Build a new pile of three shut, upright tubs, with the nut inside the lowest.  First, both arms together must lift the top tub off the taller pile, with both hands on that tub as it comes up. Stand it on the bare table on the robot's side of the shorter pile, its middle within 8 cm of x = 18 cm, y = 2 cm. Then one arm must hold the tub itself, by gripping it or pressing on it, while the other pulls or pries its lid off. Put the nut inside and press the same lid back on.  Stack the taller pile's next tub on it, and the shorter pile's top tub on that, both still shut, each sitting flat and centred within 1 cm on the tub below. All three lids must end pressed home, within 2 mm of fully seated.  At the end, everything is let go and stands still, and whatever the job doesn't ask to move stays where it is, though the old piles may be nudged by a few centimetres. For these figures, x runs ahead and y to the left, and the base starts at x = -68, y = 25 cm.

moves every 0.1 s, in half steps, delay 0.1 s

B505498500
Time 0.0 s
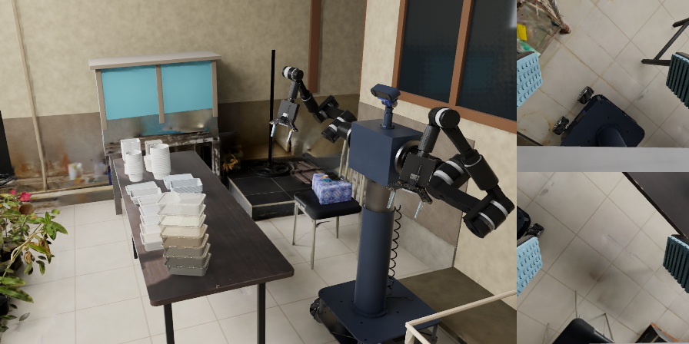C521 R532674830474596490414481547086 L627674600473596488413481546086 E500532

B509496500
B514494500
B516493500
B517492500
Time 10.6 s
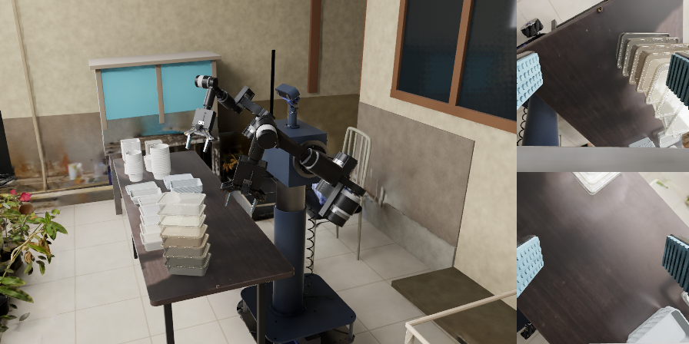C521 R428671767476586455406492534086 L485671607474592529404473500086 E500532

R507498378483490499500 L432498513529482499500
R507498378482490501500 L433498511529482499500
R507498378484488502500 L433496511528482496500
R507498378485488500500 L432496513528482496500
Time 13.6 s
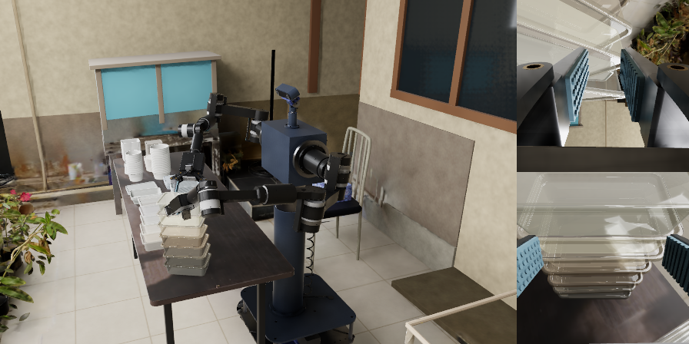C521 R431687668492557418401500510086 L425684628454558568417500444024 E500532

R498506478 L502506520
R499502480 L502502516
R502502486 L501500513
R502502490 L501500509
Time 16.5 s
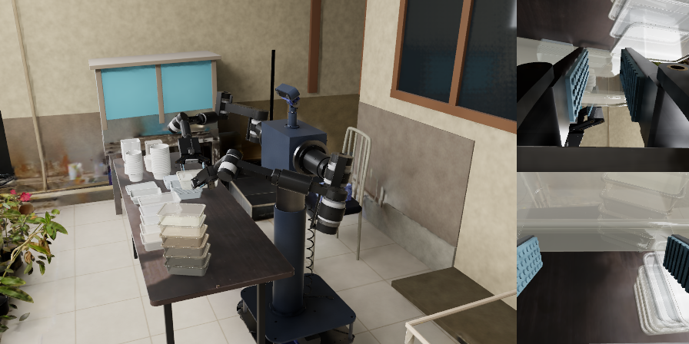C521 R435683717525557422405499468087 L440681689451558565420500440024 E500532

R506542563501486498500 L518542568
R506562548500490500500 L514562549
R503584529 L509584532
R502600516501498498500 L503598519
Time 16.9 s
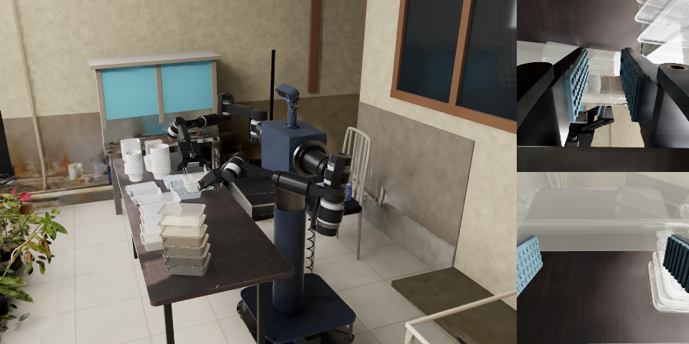C521 R436693730533557425409498459087 L444691702450558565420498440024 E500532

R501606513501496498500 L502604512
R502606512 L502604512
R502606512 L504606512
R502608512501498498500 L503606514
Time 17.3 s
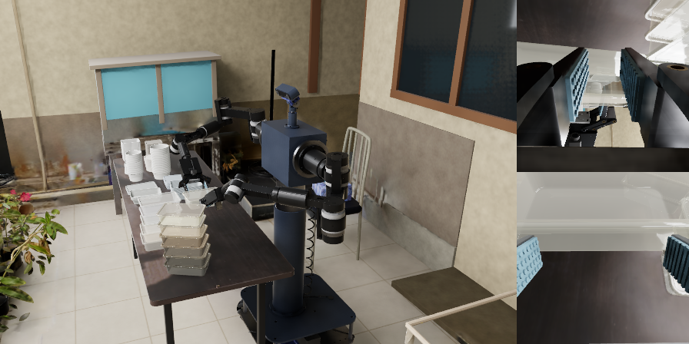C521 R436716733534557426410498457087 L444714705451558565420498440024 E500532

R504608512 L501606513
R504606512501498498500 L503606514
R503594510 L504594512
R503582508501498498500 L503582510
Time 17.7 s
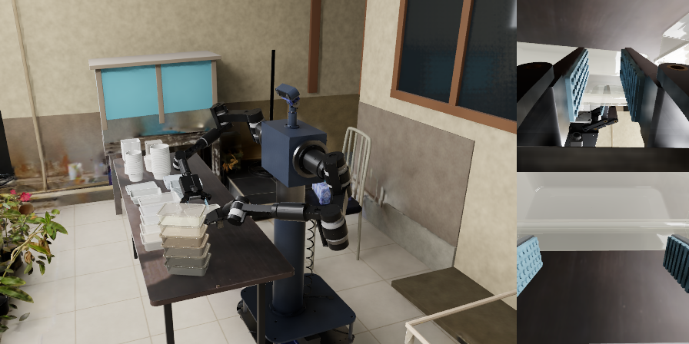C521 R436738736536557426411498455087 L445736708451558565420499440024 E500532

R502562505 L502562505
R503548503 L501548503
R502534501 L499534502
R503522499 L499522502
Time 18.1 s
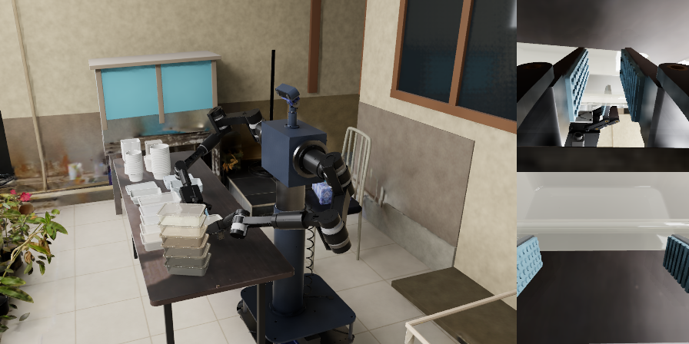C521 R436751737537557427411499454087 L445749709451558565420499440024 E500532

R503514499 L500514500
R500510500 L500508500
R502504501
hold
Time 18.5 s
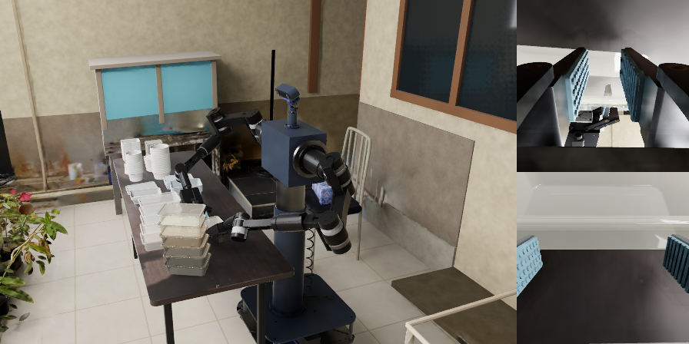C521 R436754736537557427411499455087 L445751709451558565420499440024 E500532

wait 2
R498500504 L502502496
R494500508 L503500493
R491488516 L507502488
R489476521 L510502487
